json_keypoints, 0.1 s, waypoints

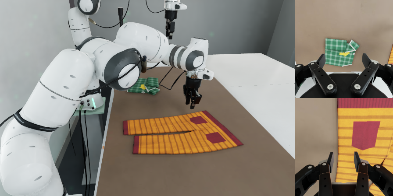R 586 30 74, -2 1 -100, 25 -97 -1, 45. L 526 411 342, -4 -1 -100, 1 -100 1, 88. Camera 297 -800 595, 7 87 -49, 100 -8 0
{"right": {"points": [588.2, 29.5, 193.6, 578.1, 61.7, 74.1, 594.4, -0.8, 73.3]}, "left": {"points": [530.6, 412.5, 461.8, 526.0, 357.4, 342.5, 525.2, 465.0, 341.3]}}

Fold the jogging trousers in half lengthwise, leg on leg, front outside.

{"right": {"points": [585.3, 46.0, 180.1, 578.9, 77.0, 59.9, 590.8, 13.2, 60.4]}}
